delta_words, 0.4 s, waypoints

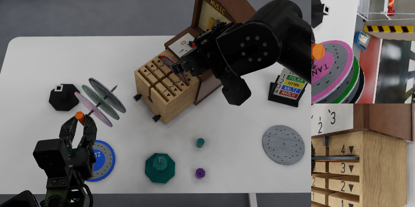R 56 657 439, -34 85 41, -76 0 -65, 4. L -190 650 273, -6 37 93, 99 -6 9, 20. Camera 858, -1 90 44, 100 1 0

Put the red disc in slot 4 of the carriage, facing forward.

R down 16 near 1 tipaway 0 close 4 L right 0 close 20
